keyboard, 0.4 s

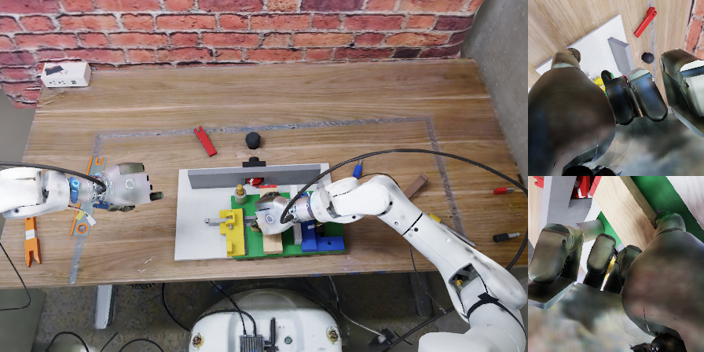R 21 1069 466, -2 97 26, 100 1 6, 45, tips 39 -134 242, 40 -192 243, 32 -140 150, 53 -143 142, 67 -149 120. L -286 916 443, -6 97 25, 89 -6 46, 40, tips -9 141 240, -8 192 238, 4 149 142, 22 154 132, 41 162 118. Camera 1123, 0 88 48, 100 0 0

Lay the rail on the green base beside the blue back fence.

R> d1 f5 s1 x45 L> z3
